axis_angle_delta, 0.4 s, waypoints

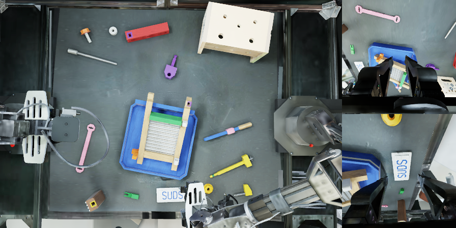R -241 -55 67, 0 25 -97, -100 -2 0, 60. L -5 250 249, 1 -25 -97, 100 0 1, 20. Camera -4 -1 859, 5 -2 -100, 1 -100 2

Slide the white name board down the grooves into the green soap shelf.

right position: -0.1 0.8 -3.0; rotation: 0.82 -0.30 0.49 0.2; gripper: 5.9
left rotation: -0.41 -0.71 -0.58 0.2; gripper: 2.0
